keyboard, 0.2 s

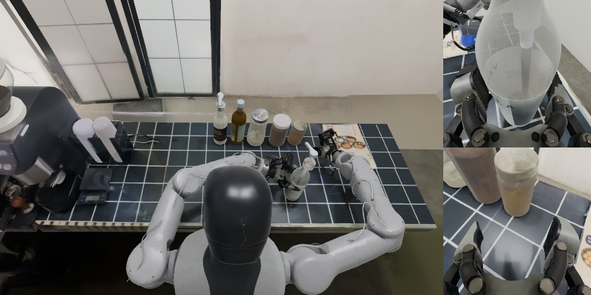R 469 1008 730, -46 38 80, 87 0 50, 90. L 354 982 504, 96 14 -26, -26 0 -97, 80. Camera 1117, 1 82 57, 100 -1 0

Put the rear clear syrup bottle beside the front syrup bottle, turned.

L> r11 x11
